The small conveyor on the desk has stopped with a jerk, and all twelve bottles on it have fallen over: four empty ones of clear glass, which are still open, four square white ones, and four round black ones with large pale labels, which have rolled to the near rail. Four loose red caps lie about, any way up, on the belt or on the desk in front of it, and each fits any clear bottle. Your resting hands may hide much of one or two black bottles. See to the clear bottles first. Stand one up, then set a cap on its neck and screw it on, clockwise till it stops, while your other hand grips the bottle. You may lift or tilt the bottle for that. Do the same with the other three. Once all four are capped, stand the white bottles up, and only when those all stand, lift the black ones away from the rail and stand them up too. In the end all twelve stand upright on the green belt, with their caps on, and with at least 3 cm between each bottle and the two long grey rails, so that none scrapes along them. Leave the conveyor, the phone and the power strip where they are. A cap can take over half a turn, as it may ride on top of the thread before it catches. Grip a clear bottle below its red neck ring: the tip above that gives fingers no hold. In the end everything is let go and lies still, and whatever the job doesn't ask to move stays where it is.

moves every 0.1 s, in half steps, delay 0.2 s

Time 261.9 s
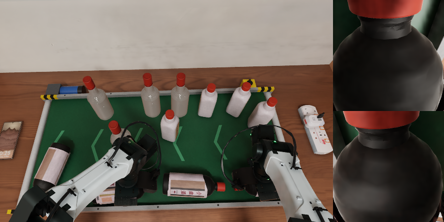C562 R576695283533594488491515598094 L462697280480595476508477403094

L504490512507498495500
L504488512507498495500
L504490512507498495500
L504490510507498495500
L503490508505498495500
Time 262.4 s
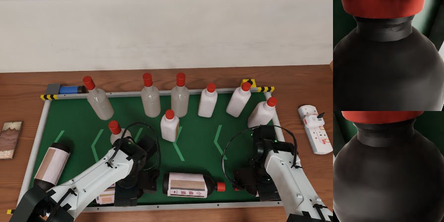C562 R577695282533593487492517598094 L462698280480595477508478403094

L501494504
hold
hold
hold
hold
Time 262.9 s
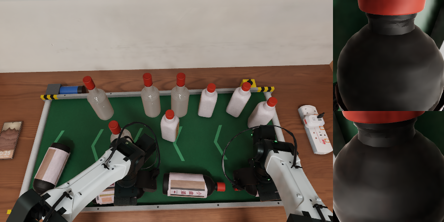C562 R577695282533593487492517598094 L462696281482596479508480402094

R500500500500500500460 L500500502500500500460
R500500500500500500460 L500500502500500500460
R500500500500500500460 L500500502502500500460
R500500500500500500460 L501500504502500500460
R500500500500500500460 L500500502502500500460
R500468500 L500468502
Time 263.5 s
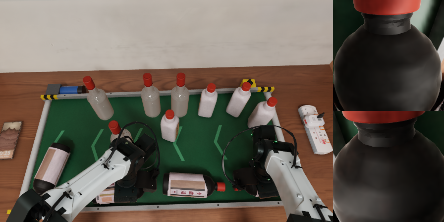C562 R577695282533593487492517598075 L462696281482596478508480402075

R500434498 L500438502
R492406515509506507490 L501396506507496495490
R489390546528512511490 L503368516516490487490
R483406558539518514490 L498372525523484480490
R476430549537522518490 L490390526523480480490
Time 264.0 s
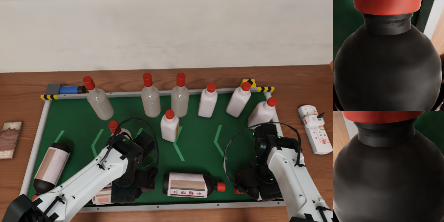C562 R576689280530594481492523597075 L461688280482596477509479403075

R472450541532524521490 L483406521517478481490
R468454542532526523490 L481412521517476479490
R467452548537528524490 L480410526520476476490
R469454546534524523490 L486418523519480479490
R468452550537526524490 L482418523520480476490
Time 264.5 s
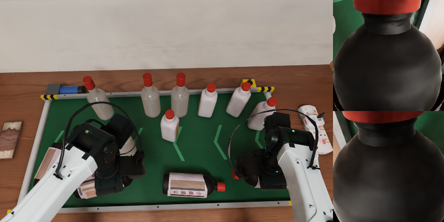C562 R572681286517598492502508600075 L456668285495599489521491403075

R465448555539528526490 L480418528522478474490
R470448550536526522490 L484432523518482477490
R466446552539526526490 L482428525520484476490
R463442559541530530490 L480426528522482472490
R468446550535524525490 L488440522519486479490
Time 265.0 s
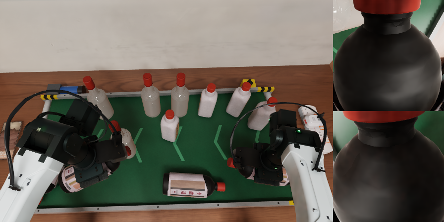C562 R567680292504600502515497599075 L449655291507600503538500407075

R464444549535524529490 L488438526522486476490
R461440555538528532490 L486436535526484473490
R458434562543532537490 L478434552531478468490
R451432557541532542490 L479434558535478468490
R450434555540532544490 L484440561535480468490
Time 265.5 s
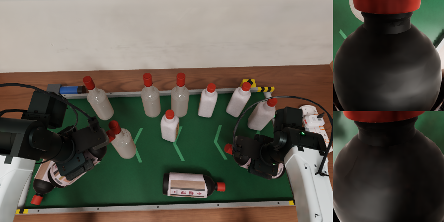C562 R564677300492598519531485594075 L441647297518597516553504415075

R447436549538532546490 L486446563537480465490
R449436549537530549490 L487452567537478465490
R449432547537530551490 L489462567535478464490
R447428547535528553490 L490480562528480461490
R444426544535526553490 L488490563526480459490
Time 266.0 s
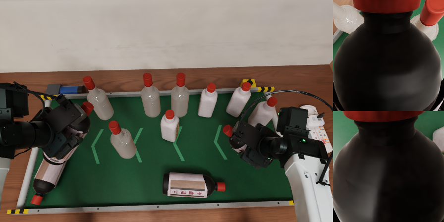C562 R559672311480589542553473581075 L431640313526586544569516429075

R452432528525516542490 L500490538517488467490
R454432526525514542490 L500492538517490469490
R455428532530514544490 L494494552523488466490
R458430527527510538490 L495492543519490470490
R453428522525510540490 L492500540517492469490
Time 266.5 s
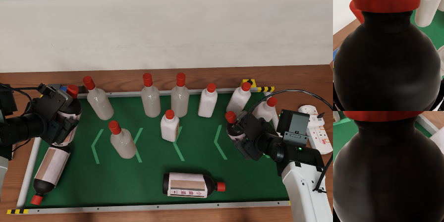C562 R555668319473576559571474565075 L424640326530572563580517443075

R452424528529510542490 L488504551523492468490
R453426522529506538490 L489502544519494470490
R453428520527506540490 L485514543515494467490
R455430522527506540490 L480518552519496466490
R457430519525504538490 L480518548517496469490
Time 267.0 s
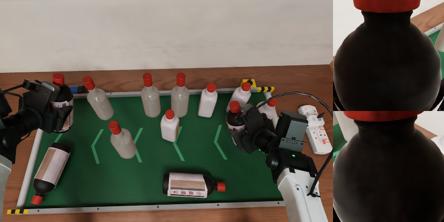C562 R554665326470562572583479552075 L417641336529556578588516455075

R458436517525504538490 L477528544513498467490
R459440519527506540490 L473528547517498469490
R460442517525504538490 L471524547517498471490
R463470510518502534490 L470536541515500469490
R467492510517502530490 L468542542515500469490
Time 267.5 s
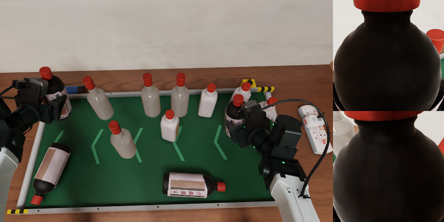C562 R552662331469546583590487541075 L407645347528537589593513465075

R471512511514500526490 L468546540515502471490
R475530508505498519490 L477564530510502474490
R479532506502496514490 L488576522506504477490
R479516506506496509490 L496572515503506481490
R479504506509494507490 L508572509497508484490
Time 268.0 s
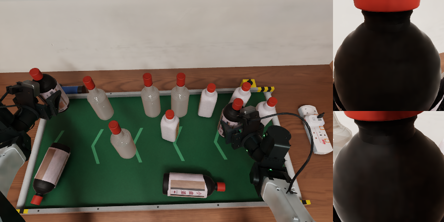C562 R550669333468536588593496536075 L397654355526520594596507472075

R481496507511494504490 L515564506498508490490
R481486509509494505490 L517544505501508494490
R481490509509494505490 L517538505499508494490
R481490509511494504490 L517534505499508496490
R481492507509494505490 L517524505501508496490
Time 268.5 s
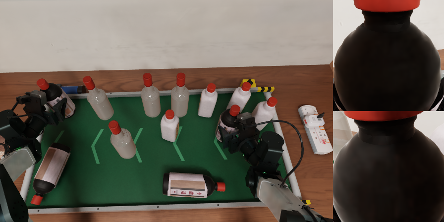C562 R550677332468536587594497535075 L396668356527519594596502472075

R481498505505494505490 L517526503501508496490
R480504503503494504490 L517524505501508496490
R480508503501494504490 L517524505499508496490
R480510501499494504490 L519520503499508496490
R480510501499494504490 L519518503501508496490
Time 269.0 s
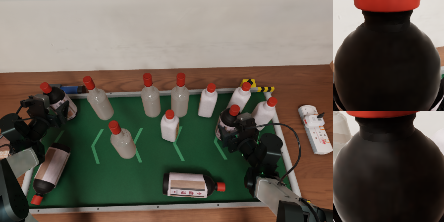C562 R550677334468532589593496535075 L396673357527519595596501472075

R480510499497494505490 L519516505502508498490
R479510497496492503490 L517520505499508496490
R479510497496492503490 L519520505499508496490
R481510497496494503490 L519512505502508498490
R484510499496494503490 L519506505502508498490
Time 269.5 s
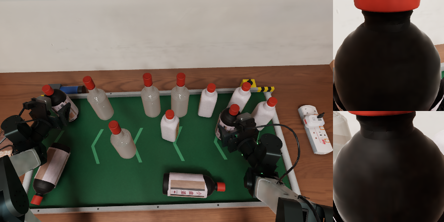C562 R549677334467530589593496536075 L396676357527519594596501472075

R484510499496494503490 L517504503502508498490
R484510499496494503490 L517504503502508498490
R484510499496494503490 L519504503500508498490
R484510499494494503490 L519506505499508496490
R484510499496494503490 L515504504499508496490
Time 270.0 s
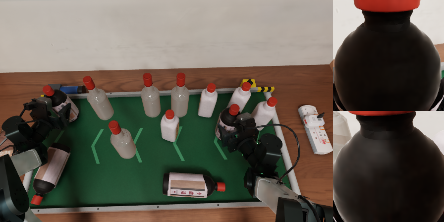C562 R549677334467530589593496536075 L396677357527518595596501472075

R484510499496494503490 L512504502500506498490
R484510499496494503490 L511504502499506496490
R484510499494494503490 L509504503
R484510499494494503490 L507504503
R484510499496494503490 L505504503
